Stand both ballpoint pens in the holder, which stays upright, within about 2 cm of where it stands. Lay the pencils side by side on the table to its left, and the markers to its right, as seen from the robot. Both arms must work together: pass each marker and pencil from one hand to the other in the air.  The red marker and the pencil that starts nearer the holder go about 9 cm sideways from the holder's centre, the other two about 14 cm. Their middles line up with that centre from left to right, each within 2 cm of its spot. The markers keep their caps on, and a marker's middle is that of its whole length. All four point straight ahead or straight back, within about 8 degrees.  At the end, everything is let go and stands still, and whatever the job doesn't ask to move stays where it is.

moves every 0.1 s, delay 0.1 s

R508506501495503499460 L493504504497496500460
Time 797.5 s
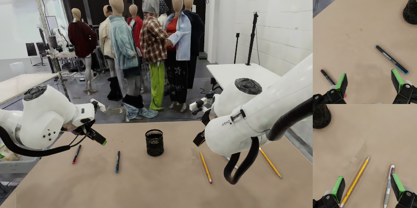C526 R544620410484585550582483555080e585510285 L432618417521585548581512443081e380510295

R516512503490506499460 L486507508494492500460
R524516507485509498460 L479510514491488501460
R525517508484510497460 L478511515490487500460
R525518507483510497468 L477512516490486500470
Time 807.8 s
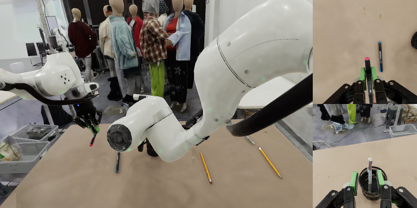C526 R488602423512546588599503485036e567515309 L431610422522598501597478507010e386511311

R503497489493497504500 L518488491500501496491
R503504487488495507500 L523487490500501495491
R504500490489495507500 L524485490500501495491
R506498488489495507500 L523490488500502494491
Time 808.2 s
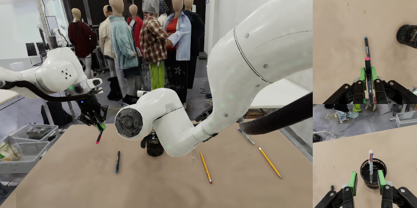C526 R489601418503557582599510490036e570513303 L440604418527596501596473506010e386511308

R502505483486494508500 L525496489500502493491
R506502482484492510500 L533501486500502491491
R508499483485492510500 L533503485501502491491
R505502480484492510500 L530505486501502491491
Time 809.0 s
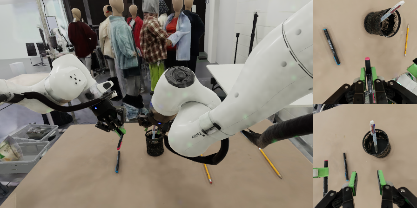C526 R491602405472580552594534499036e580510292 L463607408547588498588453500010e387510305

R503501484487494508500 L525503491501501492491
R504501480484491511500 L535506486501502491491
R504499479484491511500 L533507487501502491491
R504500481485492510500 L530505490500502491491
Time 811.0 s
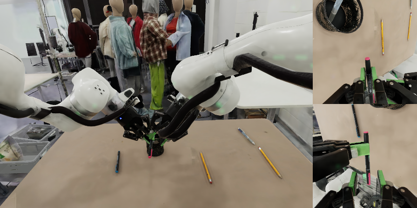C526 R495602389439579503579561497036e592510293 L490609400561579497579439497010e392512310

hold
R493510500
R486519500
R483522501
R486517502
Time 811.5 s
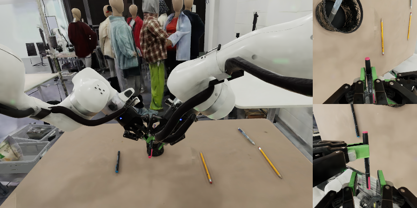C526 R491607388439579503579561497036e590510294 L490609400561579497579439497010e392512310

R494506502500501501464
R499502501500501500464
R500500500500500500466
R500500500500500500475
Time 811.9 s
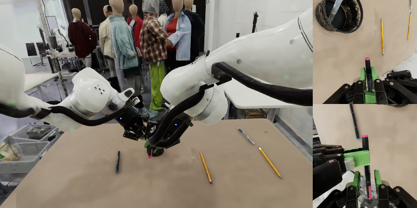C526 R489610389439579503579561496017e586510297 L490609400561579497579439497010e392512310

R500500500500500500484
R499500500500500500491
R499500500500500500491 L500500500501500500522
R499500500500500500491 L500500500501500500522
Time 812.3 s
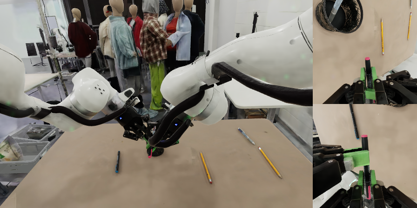C526 R489610389439579503579561496010e586510297 L490609400561579497579439497010e392512310

L500500499500500500521
L499500499500500500512
L494494500
L489489501
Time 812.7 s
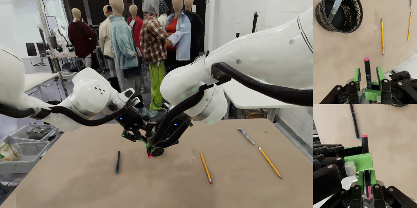C526 R489610389439579503579561496010e586510297 L490609400561579498579439497031e392511309

R509505504500500498491 L483489501500500501500
R517509508500500497491 L481493503499500503500
R526514511500499495491 L483502505499499506500
R527514511500499495491 L484507507499498508500
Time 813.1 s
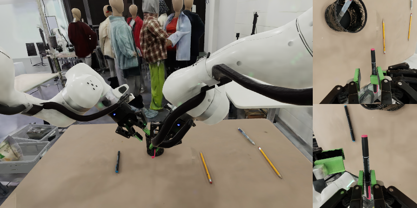C526 R493612391441581503580559496010e586510297 L484606401559581498581441497031e390511307

R528515511500500494491 L485512508500498508500
R527515511500500495491 L485514509500498508500
R527515511500499495491 L485514510499498508500
R528515512500499495491 L486513509499498508500
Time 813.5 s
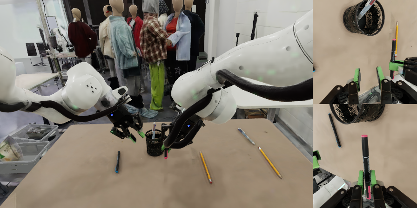C526 R506619396447585503585553496010e585511300 L477612405549587499587451500031e390511309

R523515516499499494491 L486513509499499507500
R518514519499499494491 L485514509500499507500
R510515525500500494491 L485514510500498508500
R506515527500500495491 L485513510500498508500
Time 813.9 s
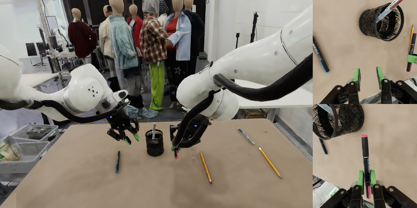C526 R513625403454589502588546496010e581512304 L471616408541591499591459502031e391512312

R504515529500499495491 L486513509500498508500
R504514530499499495491 L485514509499498508500
R505514530499500495491 L485513510499498508500
R504514529499500495491 L485513510499498508500
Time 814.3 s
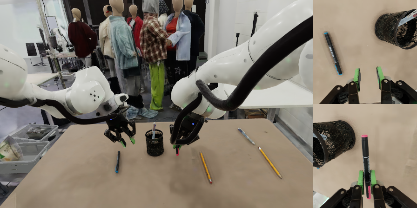C526 R516632416461592502592539496010e570516314 L464623412529596500596471505031e393513316

R503516526500500495491 L485513510500498508500
R501517523500499496491 L485513509500498508500
R497519512 L485513509500498508500
R493521505 L484514509499498508500
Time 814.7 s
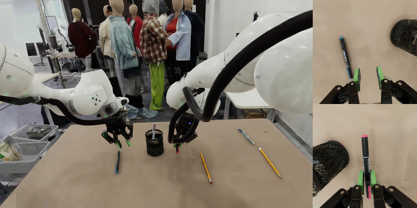C526 R516638424466594502594534496010e563520321 L459628415519598500598481507031e394514320

R494517500 L485513509499498508500
R495510502 L487512509500499507500
R498503501 L492507507500499504500
L493506505500499504500
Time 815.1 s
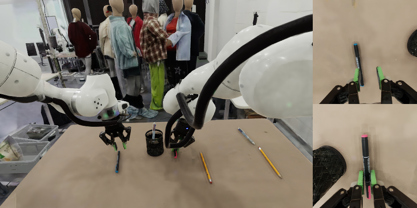C526 R514644425466594502594534496010e560523324 L453633418509600500599491510031e395516324

L493506505500499504500
L493507505500499504500
L495506504500499503500
L496503503
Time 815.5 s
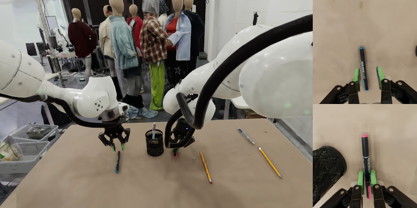C526 R514644425466594502594534496010e560523324 L450636420504600500599496511031e396517326

R500500500500500500514 L497502502499500502500
R500501500500500500509 L497504503499500502500
R500501500500500500509 L495505504500499503500
L496504503
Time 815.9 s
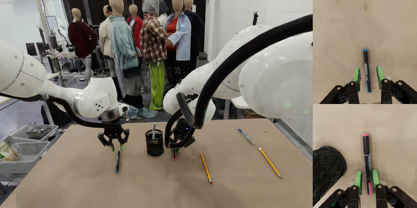C526 R514644425466594502594534496018e560523324 L448637421501600500599499512031e396517327

L499501502
hold
hold
hold
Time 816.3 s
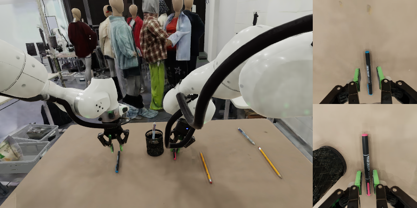C526 R514645425466594502594534496018e561522323 L448637421500600500599500512031e397517328

R506487501
R512474501
R527463504499500498510
R537463506499499497510
R538474509499498496508
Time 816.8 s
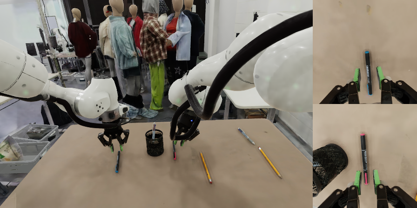C526 R523632427468595502595533497028e566520321 L448637422500600500599500512031e397517328

R532481508500498497500
R518491504
R520495504500499497500
R527497506499498496500
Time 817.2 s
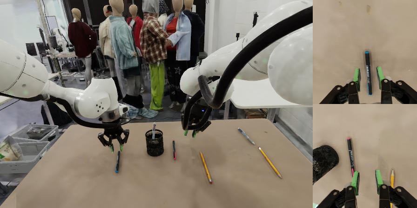C526 R533627430470596502596530499028e570518320 L448637422500600500599500512031e397517328

R537500510499498495500
R536503510499497496500
R533506510500497496500
R533506510500498496500
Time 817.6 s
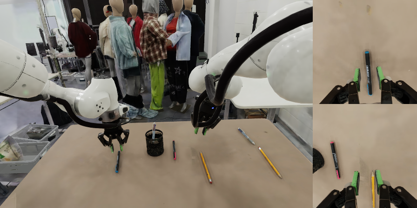C526 R546628434475597501597525502028e571519322 L448637422500600500599500512031e397517328

R535504510500498496500
R534504509499497495500
R533504510499497495500
R534505510500498495500
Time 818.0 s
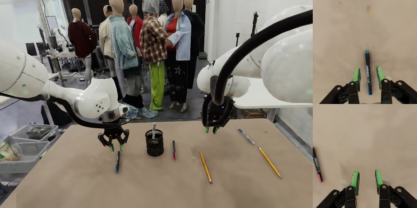C526 R562630438482598500598518506028e572521326 L448637422500600500599500512031e397517328

R535505510500498496500
R534504510500498496500
R534504511500498496500
R534505510500497495500
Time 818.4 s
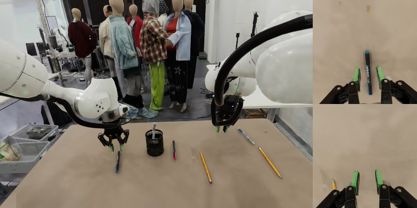C526 R576633443487599501599513509028e572523331 L448637422500600500599500512031e397517328

R534505509499497495500
R534504510499498496500
R534504511500498496500
R533504510500498496500
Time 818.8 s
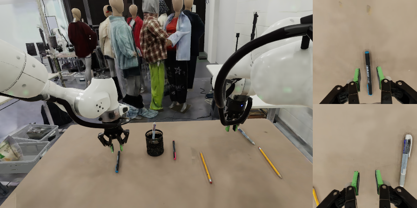C526 R590635447493600500599507512028e573526335 L448637422500600500599500512031e397517328

R520502505500499497500
R516501505499499498500
R516501504499498498500
R520502506500499497500
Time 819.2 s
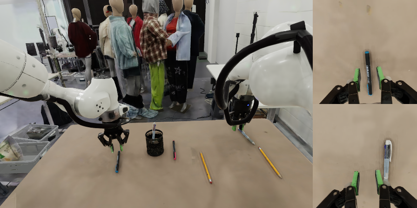C526 R598636449496600500599504514028e574529338 L448637422500600500599500512031e397517328

R516502504
R510500503500499498500
R510500502
R510501502
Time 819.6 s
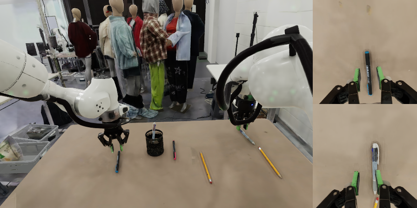C526 R603637451498600501599502515028e575530341 L448637422500600500599500512031e397517328

R508500502499500498500
R507499502
R507500502
R507500501500499499500
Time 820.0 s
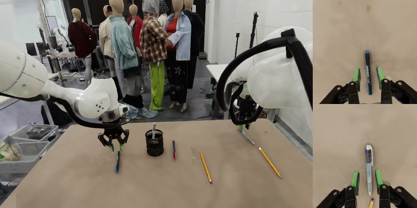C526 R606638452500600500599500515028e576531342 L448637422500600500599500512031e397517328

R504500500
hold
hold
hold
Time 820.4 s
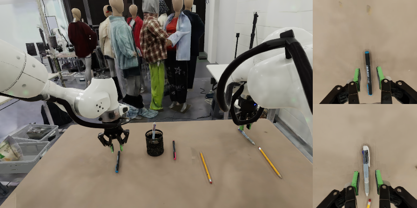C526 R607638452500600500599500517028e576532342 L448637422500600500599500512031e397517328

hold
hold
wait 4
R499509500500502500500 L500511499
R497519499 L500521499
